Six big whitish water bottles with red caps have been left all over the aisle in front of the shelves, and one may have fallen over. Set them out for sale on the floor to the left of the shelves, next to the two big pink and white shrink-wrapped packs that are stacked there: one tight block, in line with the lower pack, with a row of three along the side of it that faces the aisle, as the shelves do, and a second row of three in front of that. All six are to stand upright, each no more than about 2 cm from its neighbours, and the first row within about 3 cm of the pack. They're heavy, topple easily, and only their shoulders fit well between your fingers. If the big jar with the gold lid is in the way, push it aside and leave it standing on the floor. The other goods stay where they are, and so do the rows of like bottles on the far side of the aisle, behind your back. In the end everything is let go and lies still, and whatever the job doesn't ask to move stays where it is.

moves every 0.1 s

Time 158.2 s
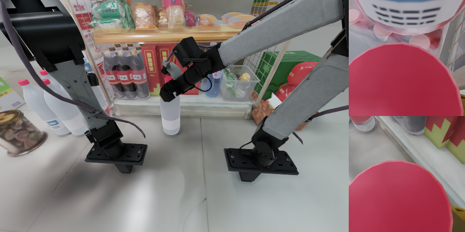C542 R491572371444567549566500575082 L387573398479568571596502526083

R504513490498498497512 L507515494497500497513
R512532484492498491500 L510532485490498493500
R513543485490499488500 L508539484488497492500
R513540488491499489500 L506536486489497493500
R510527491493499492500 L503523489491497495500
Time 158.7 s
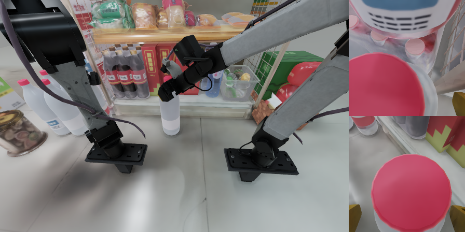C542 R492574369445569547565500576088 L389575397481569570597501526089

R506507495496500496500 L501507493494498497500
R502497498 L501501496497499498500
R499494500 L500497499
R498492502 L500496501
R498492502 L500495502
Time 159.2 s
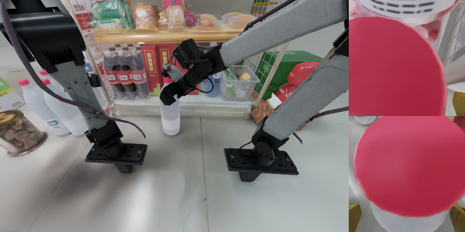C542 R493577368448572545565500576088 L389577395481573566596500527090

R498492502 L500495502
R498492502 L500495502
R498492502 L500495502
R497491502 L499495502
R497491502 L499496503
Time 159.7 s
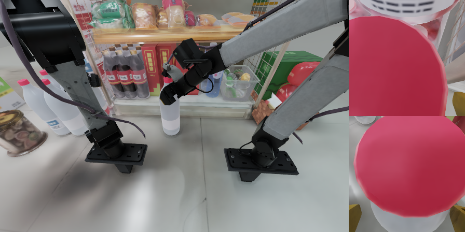C542 R493577368448572545565500576088 L389577395482573565596500528090

R498492502 L499496503
R499495501 L499496502
R499498500 L499497502
L500498502
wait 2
R502492498 L500490498
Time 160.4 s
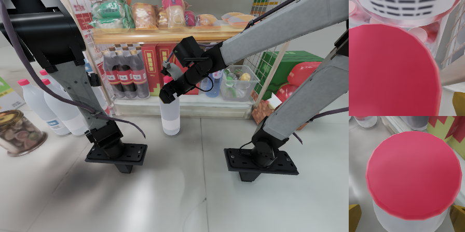C542 R493575368447572545565500576088 L389576395482573566596499527090

R505484497 L501482495
R507470494 L503468489501499501500
R508460493 L503456485502499502500
R510456493 L503445483503497504500
R510456493 L500444482502494505500
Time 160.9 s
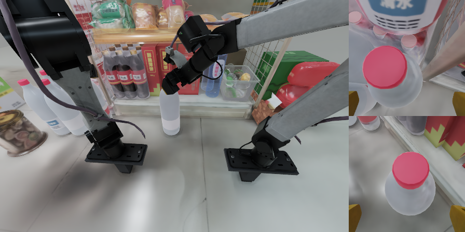C542 R497561365447572545565500576088 L392562391484573566596496527090

R514460493501501500500 L512452479501495505500
R518462494500502499500 L521459477500496504500
R527473499500505499500 L529475478500498504500
R533482504501508500500 L533487484500501504500
R540492506500511499500 L536498485498503503500
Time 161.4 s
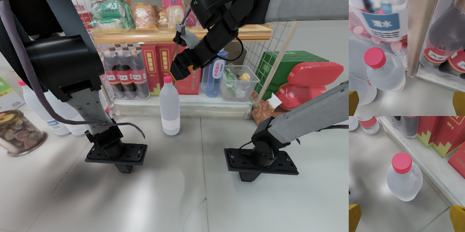C542 R507548361450572547569500573088 L405546385484569570597499524090

R531497506500509499500 L527510486496502501500
R532501506499510499500 L527515486495503500500
R538506507498512498500 L531517485494504500500
R545508507497514497500 L538516484495506500500
R533510504497510497500 L525513487496503501500
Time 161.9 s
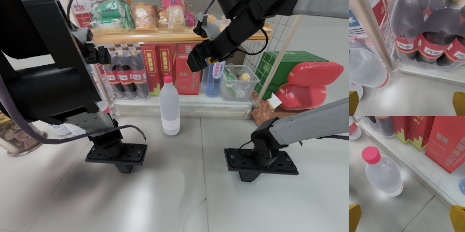C542 R522543363457571556579500561088 L420545382493569572599498511090

R533514503496511497500 L522514489496503501500
R538516503496513496500 L524517491494505501500
R543516504495515496500 L528517491494506501500
R544515504495517497500 L528515493495507502500
R545516506495518497500 L527515495495507502500
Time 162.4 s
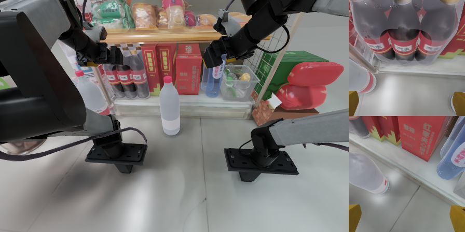C542 R538542365469571563590501544088 L434545381504569572600499495090

R538516505495515497500 L521517495495505502500
R538516505495516497500 L522517495495506502500
R541517506494517497500 L525516495495507503500
R535516505494515498500 L520515495495505503500
R536514505494515498500 L520515494496505503500
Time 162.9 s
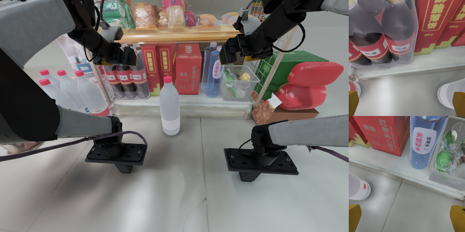C542 R553542367485573567598501522088 L448545381517569570598498478090

R538513505495517498500 L522515493496506503500
R533511505495514498500 L518515493496505503500
R535510503496515499500 L518515492497505504500
R541508503496518499500 L521515491497506504500
R535507502496515499500 L517515491497505504500
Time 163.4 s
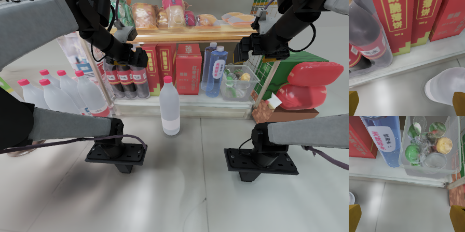C542 R568543368500574567600501499088 L461546378528570566593498462090

R535506501496515499500 L517515491497505504500
R540504500496517499500 L520516489498506504500
R535505500496515499500 L516516490498505504500
R529505500496512500500 L517519488499505504500
R526505501497511500500 L519520487499506504500
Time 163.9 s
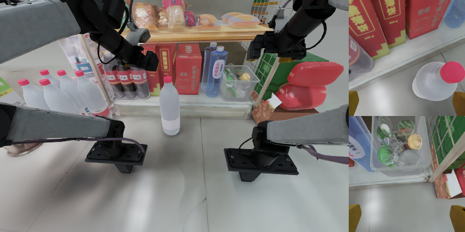C542 R581542367513575565598501479088 L473547373539570560585498447090

R521505501497508500500 L514520489499504504500
R512506501497505500500 L510520491499503504500
R507505502498502499500 L508520492499502505500
R505505502 L508520491499502505500
R505506502 L506519494500501505500
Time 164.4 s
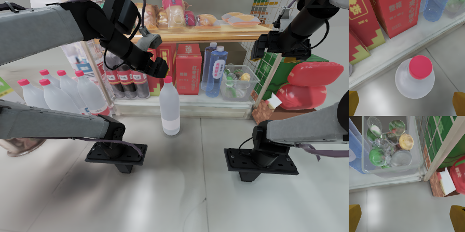C542 R584543367516575564597501475088 L482550367546570554577497437090

R505506502497502500500 L501517497500499504500
R505505502 L499516498500498504500
R504503501 L498516498500498504500
R502501500 L498516498500499505500
L498516498500499505500
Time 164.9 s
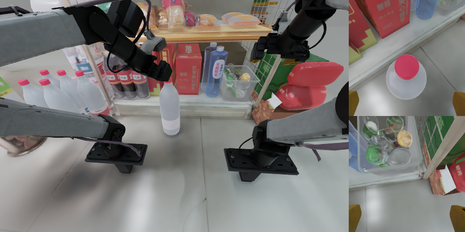C542 R584545368516578561597501474088 L486552365549571551574497433090

L499515498501499505500
L498516499500498505500
L495515501500497505500
L493515503500496504500
L492514503500496504500
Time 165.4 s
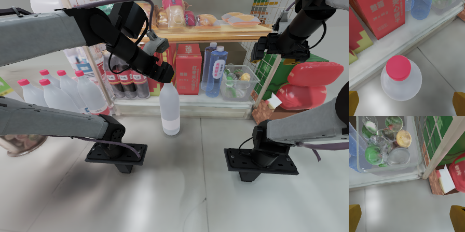C542 R585545368516578561596501474088 L487552364550570550573497431090

L492515503500496505500
L492514503500496505500
L492514503500496505500
L493510502500496504500
L496505502501497502500
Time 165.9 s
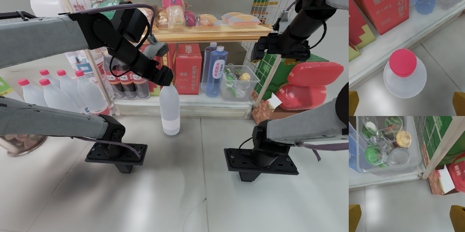C542 R585544368516577561596500473088 L486555364546572551574500433090

L498502501
hold
hold
hold
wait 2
L503508503
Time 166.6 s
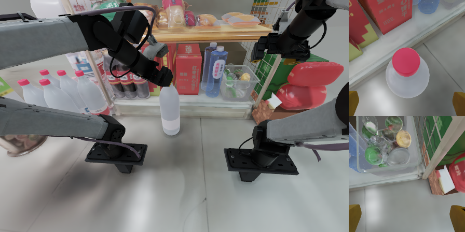C542 R585544368516577561596500473088 L486556365545572553575501434090

L505515506
L508527509
L509535511
L509540511498500502500
L508543510497500503500
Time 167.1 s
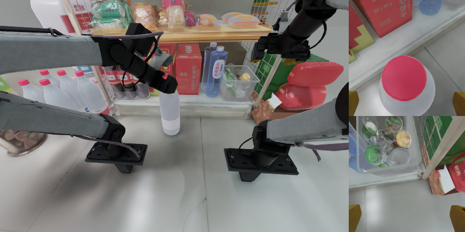C542 R585544368516577561596500473088 L490567370547570554575501434090

L506536508497500502500
L505529506497500502500
L502517503
L500510501
L500504500
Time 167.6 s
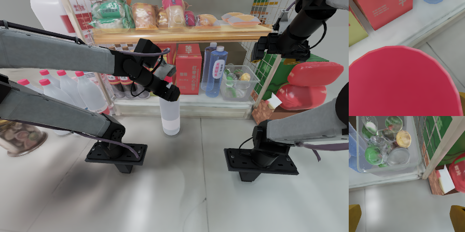C542 R585544368516577561596500473088 L491575372545572553575501434090

L500502501
L500502500
L500502500
hold
hold
L500500500500500500460
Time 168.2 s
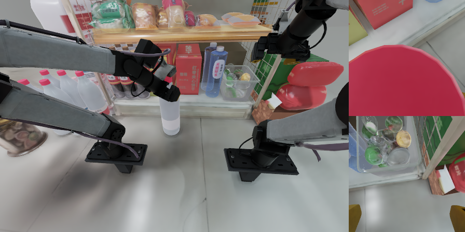C542 R585544368516577561596500473088 L491576372545572552575501434083

L500500501500500500460
L499500501500500500460
L499500501500500500460
L500500500501500500460
L507483507506501495490
L513466515512500490490
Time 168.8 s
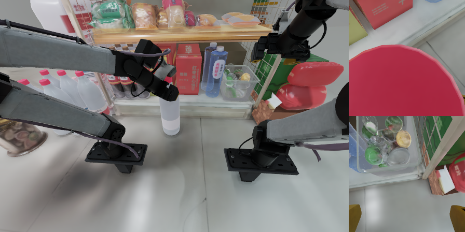C542 R585544368516577561596500473088 L492576372545572553575501434076

L512467515511500490490
L511468513510500491490
L509468511510500492490
L510468511510501492490
L509468511510500492490
L509468511510501492490
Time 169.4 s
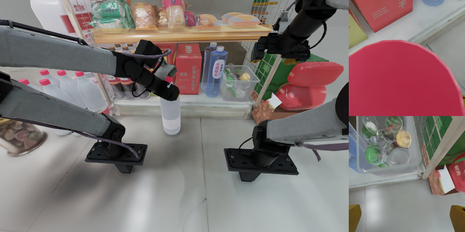C542 R585544368516577561596500473088 L492576373546571554575501434076

L506465506506501495490
L502462502503501498490
L500457498500501500490
L499454498500500500490
L504455503504501497490
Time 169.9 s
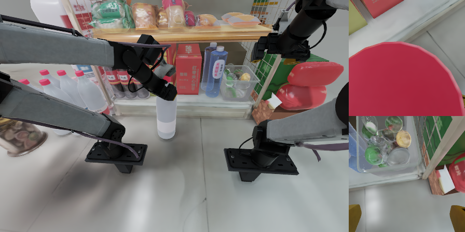C542 R585544368516577561596500473088 L489575369539579546575501434076

L508457509508500493490
L511457513510500492490
L510459512509500492490
L509460511509500492490
L509462510508500493490
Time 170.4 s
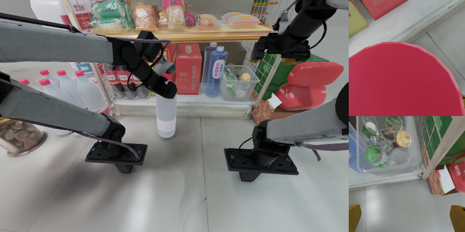C542 R585544368516577561596500473088 L489572369540578547575501434076

L508466509508501493490
L506473507506500495490
L503483503504501496490
L501492501
L500498500
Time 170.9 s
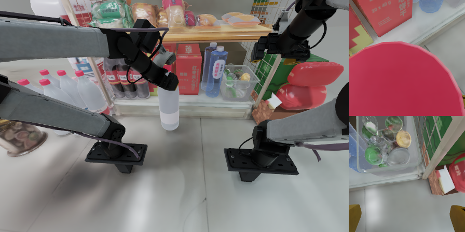C542 R585544368516577561596500473088 L491564371545573551575500434076

hold
hold
L496500500500499500490
L492501501500497500490
L479502503500492500490
